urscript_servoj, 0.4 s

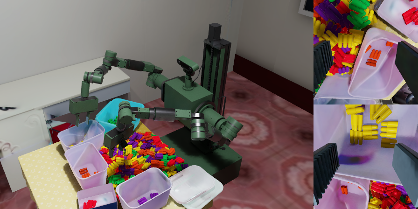R joints 24 87 3 -51 -82 -97 -45, 720 -152 205, 24 5 -97, -97 -8 -24, 54. L joints -44 79 41 -46 34 -91 48, 695 211 253, 14 -17 -98, 95 30 9, 62. Torso joints 208. Base. Camera 1171 1264 1306, -46 -68 -56, -83 56 0
servoj([0.4206, 1.5233, 0.0477, -0.8875, -1.4337, -1.6873, -0.7927]) # right
rq_move(95) # right
servoj([-0.7717, 1.3759, 0.7234, -0.7995, 0.5980, -1.5823, 0.8458]) # left
rq_move(72) # left
set_torso([0.208])
set_base([0.000, 0.000, 0.0000])

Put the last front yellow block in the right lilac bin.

halt
